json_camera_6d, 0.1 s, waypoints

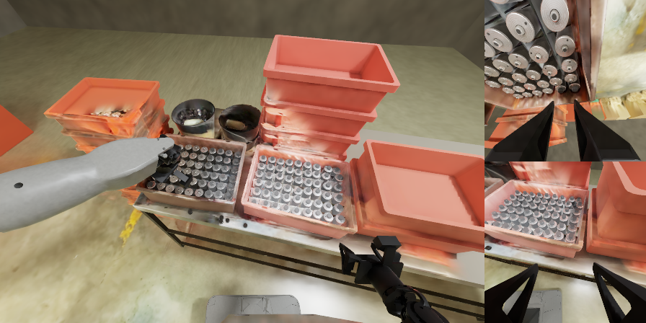R 335 249 535, 2 -28 96, 100 2 -2, 89. L -298 48 690, -41 38 83, -44 71 -54, 33. Base. Camera 743, 0 -60 -80
{"right": {"position": [0.335, 0.249, 0.535], "rotation": [0.009, -0.960, -0.281, 1.000, 0.015, -0.019], "gripper": 0.089}, "left": {"position": [-0.298, 0.048, 0.690], "rotation": [0.799, 0.588, 0.124, -0.441, 0.714, -0.545], "gripper": 0.033}, "base": [0.000, 0.000, 0.000]}

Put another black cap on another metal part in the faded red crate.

{"right": {"position": [0.335, 0.249, 0.535], "rotation": [0.008, -0.959, -0.284, 1.000, 0.015, -0.021], "gripper": 0.089}, "left": {"position": [-0.282, 0.069, 0.672], "rotation": [0.709, 0.705, 0.007, -0.619, 0.627, -0.473], "gripper": 0.033}, "base": [0.000, 0.000, 0.002]}
